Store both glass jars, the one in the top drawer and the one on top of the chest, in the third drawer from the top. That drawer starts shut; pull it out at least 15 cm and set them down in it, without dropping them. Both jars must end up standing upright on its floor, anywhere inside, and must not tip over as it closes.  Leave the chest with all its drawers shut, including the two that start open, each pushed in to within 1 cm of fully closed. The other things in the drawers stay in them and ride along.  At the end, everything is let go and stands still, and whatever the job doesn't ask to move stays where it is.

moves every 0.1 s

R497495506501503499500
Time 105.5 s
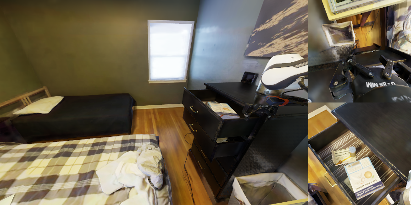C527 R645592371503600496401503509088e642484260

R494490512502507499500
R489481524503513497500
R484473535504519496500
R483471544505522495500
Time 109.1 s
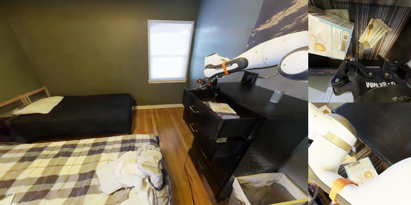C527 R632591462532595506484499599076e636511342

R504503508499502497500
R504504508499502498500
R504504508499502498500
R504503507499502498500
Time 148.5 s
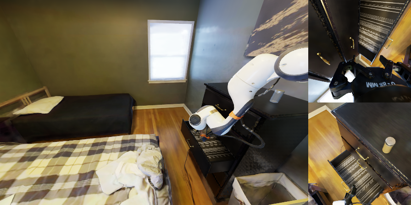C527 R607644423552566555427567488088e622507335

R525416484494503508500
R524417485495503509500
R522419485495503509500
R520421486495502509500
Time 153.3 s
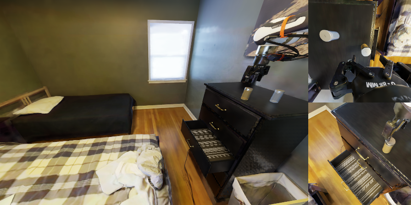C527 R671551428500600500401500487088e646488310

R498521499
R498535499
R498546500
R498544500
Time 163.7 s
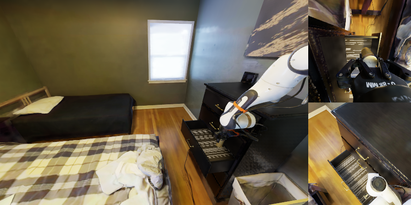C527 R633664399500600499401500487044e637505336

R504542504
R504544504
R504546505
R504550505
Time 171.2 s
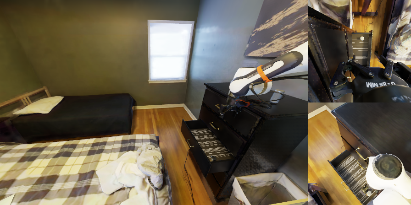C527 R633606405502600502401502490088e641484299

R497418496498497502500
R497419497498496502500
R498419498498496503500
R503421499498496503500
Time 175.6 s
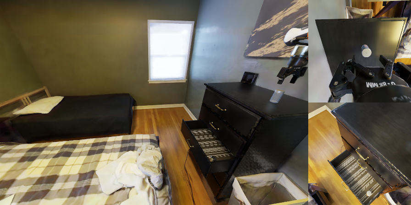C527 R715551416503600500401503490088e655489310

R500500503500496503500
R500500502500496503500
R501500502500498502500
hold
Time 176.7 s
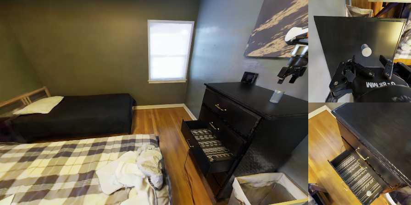C527 R715551417500600500401500487088e656490312

R497535499
R497547501
R497544501
R496539501
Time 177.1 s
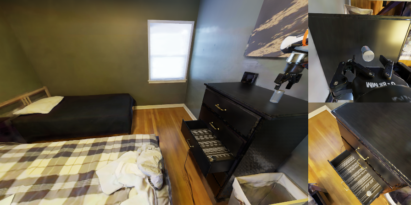C527 R715562417499600499401499487088e656490313

R495532500
R495523500
R495517500
R495512500
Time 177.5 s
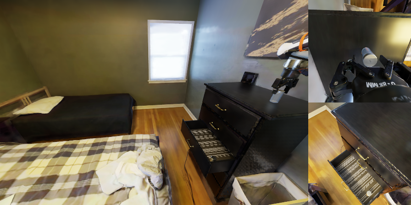C527 R715569416499600498401499487088e656490313

R496509500
R496506500
R496504500
R496503500502500499460
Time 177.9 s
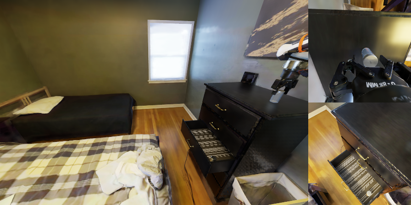C527 R715570417499600499401499487086e656490313

R496503500502500499460
R496502499502500500460
R496501498501500500460
R496499498501500500460
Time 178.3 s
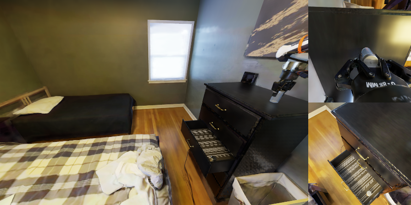C527 R715571417500600500401500487049e656490313

R498498498500500500460
R499498499500500500460
R500499500500500500460
R501499501500500500460
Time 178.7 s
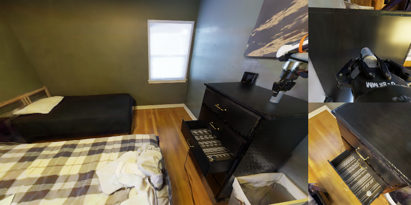C527 R714571416500600500401500486044e656489312

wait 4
R501493501
R501488501
R501477501
R501469500
R500468498
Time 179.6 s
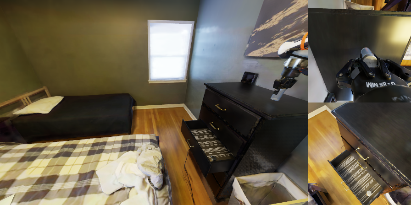C527 R714566417500600502401500486044e655489311

R500471497
R501481497
R501490497
R502496498
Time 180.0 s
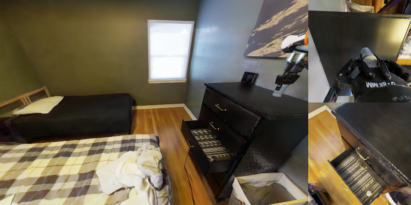C527 R714560417500600503401500486044e655489310

R502499497
R502499498
R502499498
R503500499
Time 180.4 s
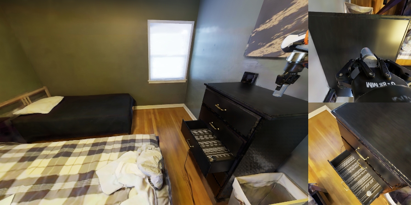C527 R713559416499600501401500486044e655489310

R503500500
R504502501
R503502501
R502501501
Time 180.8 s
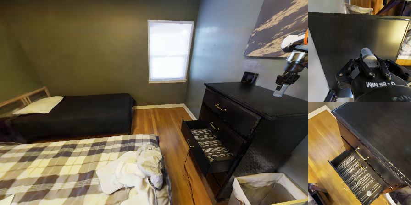C527 R714560417499600500401499486044e656489311

hold
hold
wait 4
R489500498
R479500498
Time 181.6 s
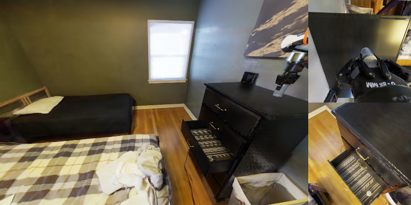C527 R714560417499600500401499487044e655489311

R464500498
R452500497
R446500494
R444500492
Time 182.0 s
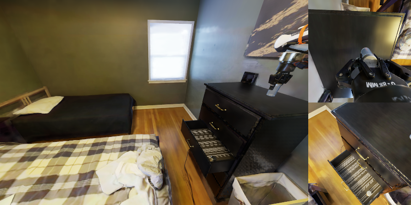C527 R702559418499600499401499487044e653488309

R445500491
R446501491
R459502492
R459502493
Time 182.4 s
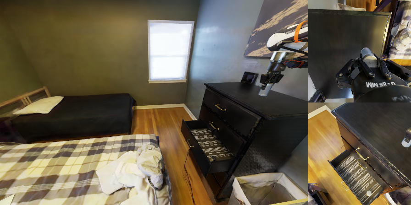C527 R688559417498600498401498487044e649486305

R458503494502500498490
R453503494502500498490
R461503495503500498490
R459503495503500498490
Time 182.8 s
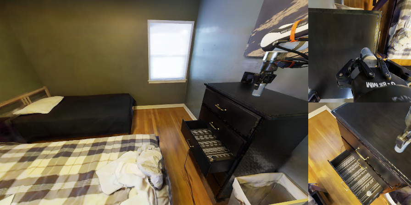C527 R676559417499600498401498487044e647485302

R458503495503500498490
R453503495503500498490
R461503495503499498490
R460504495502499498490
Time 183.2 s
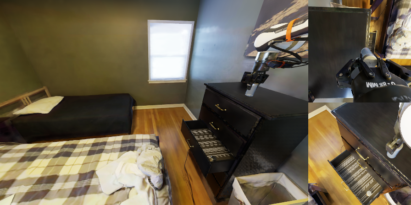C527 R663559417499600498401499487044e645484299

R459506495
R455508496
R463507496503500499490
R463513496503500499490
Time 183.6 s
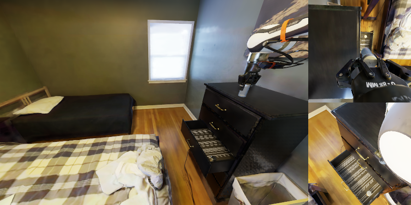C527 R652560416499600498401499487044e643484298

R463518496503500499490
R459523496
R466519496
R469526496
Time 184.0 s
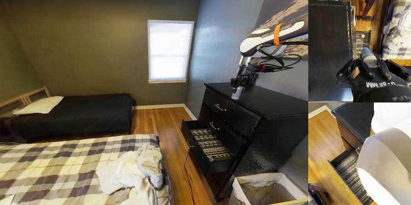C527 R641565416499600498401499487044e642484298

R474532497
R474540498
R479534498
R483539499
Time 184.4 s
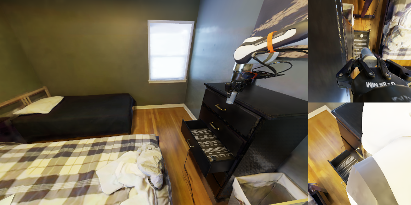C527 R635574416499600498401499487044e641484299

R487542500
R489548501
R491541500
R493542500
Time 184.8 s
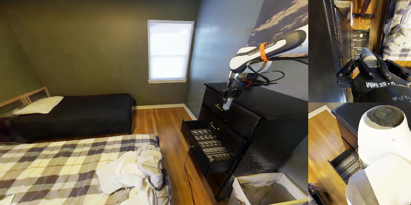C527 R633586416499600498401499487044e641485302

R494544500
R495548500
R496540499
R496542499
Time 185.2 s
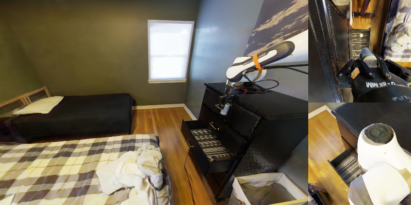C527 R632598417499600498401499487044e641486307

R496543500
R496547500
R496539499
R496541499
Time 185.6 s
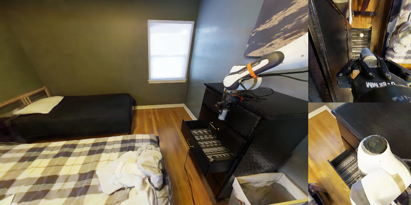C527 R632610417499600498401499487044e641489313

R496543500
R495547500
R496539499
R495541499
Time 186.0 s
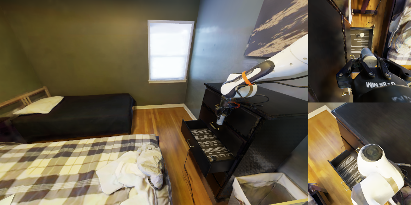C527 R632622418499600498401499487044e640492319

R496542499
R496546499
R496539499
R496541499
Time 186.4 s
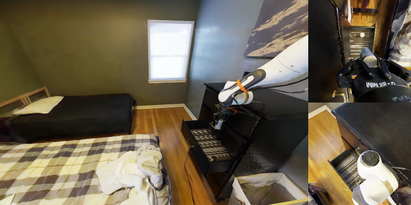C527 R632634418499600498401499487044e640496326

R496542500
R496546501
R496537501
R497540502
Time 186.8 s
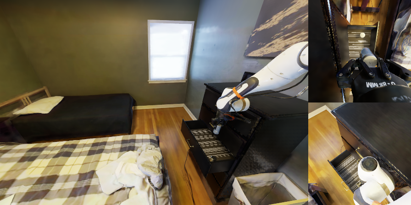C527 R632646418499600498401499487044e640502333

R497541504
R497545504
R498538504
R498540504
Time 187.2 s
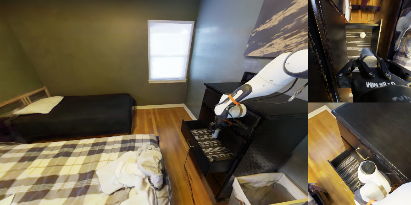C527 R631658418499600498401499487044e640508340

R498542505
R498546505
R498538504
R498540504
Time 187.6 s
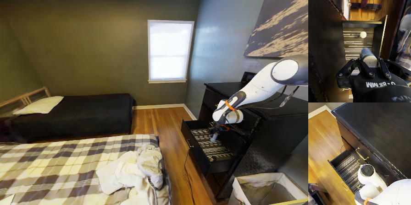C527 R631670418499600498401499487044e640516346

R498542504
R499546504
R499538504
R499540504
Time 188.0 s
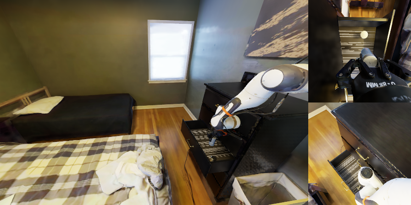C527 R631682418499600498401499487044e639525352

R498542504
R498546504
R498538504
R498541504
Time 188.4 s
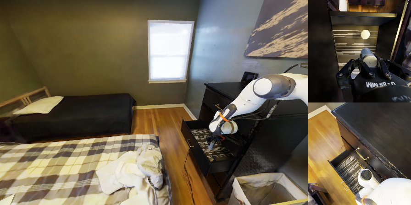C527 R631694418499600498401499487044e639535356

R499543504
R499546505
R499538504503499499490
R499539504503499499490
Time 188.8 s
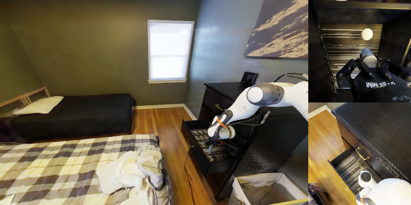C527 R631706418499600498401499487044e638545360

R498536504503499499490
R498534505
R499530505
R499526504
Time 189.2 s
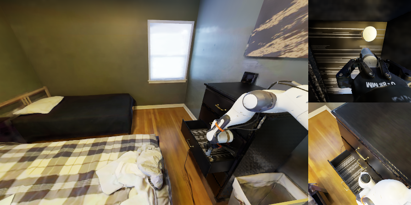C527 R631715419499600498401498487044e638554361

R499518504
R499514504
R499511503
R499510503
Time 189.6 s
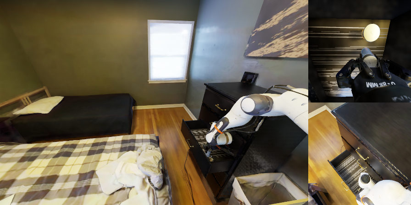C527 R631720419499600498401498488044e638558362

R499511502
R499511502
R499511501
R499510501
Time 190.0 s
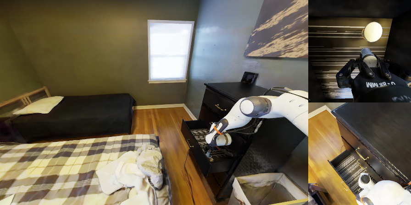C527 R631723419499600498401498488044e638561362

R499507501
R499504501
R499502501
R499502500
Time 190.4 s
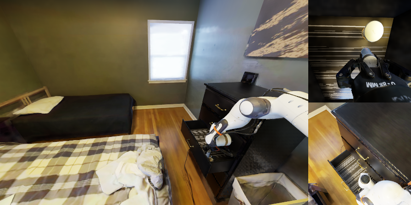C527 R631723420499600499401498488044e638562362

R499502500
R499502500
R499502499
R499502498
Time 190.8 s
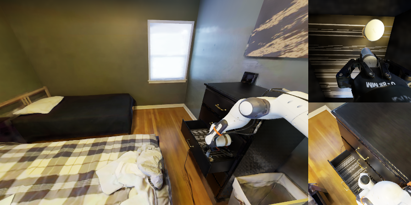C527 R631724420499600500401499486044e638562362

R499502497
R500502497
R500502497
R500502496
R500502496499501500522
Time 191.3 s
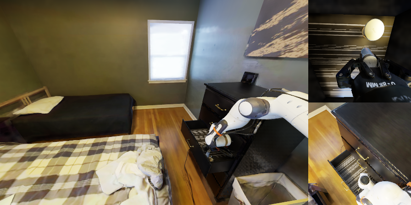C527 R631724420500600501401500486044e637563362

R500502496499501500522
R500502496499500500522
R500501498500500500514
R500498500500500500505
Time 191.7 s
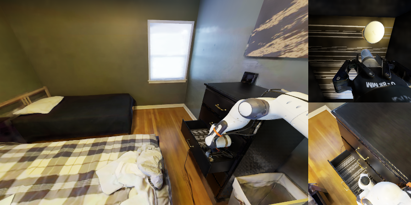C527 R631725419500600500401500487066e637563362

R500497502
R500496502
R500496502
R500496501
R500497501
R500497500
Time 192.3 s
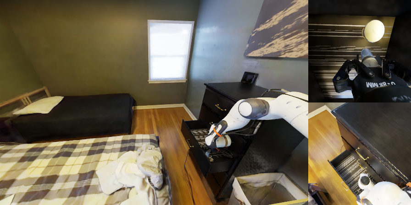C527 R631724420500600501401500487066e637563362

R500498499
R500488498
R500478498
R500457497
